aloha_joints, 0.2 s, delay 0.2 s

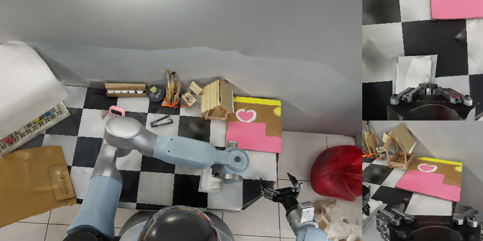R joints -112 77 72 135 17 -32 -38, 291 -339 125, 77 19 -61, 25 -97 0, 104. L joints 169 91 -113 -93 -157 -2 -86, 283 -155 29, 0 0 -100, -9 -100 0, 8. Camera 79 8 1233, 34 1 -94, 7 -100 2
[2.950, 1.597, -1.967, -1.622, -2.744, -0.037, -1.499, 0.08, -1.952, 1.351, 1.248, 2.354, 0.300, -0.559, -0.661, 1.00]

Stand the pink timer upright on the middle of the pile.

[2.957, 1.598, -1.968, -1.617, -2.742, -0.034, -1.496, 0.28, -1.952, 1.351, 1.248, 2.354, 0.300, -0.559, -0.661, 1.00]
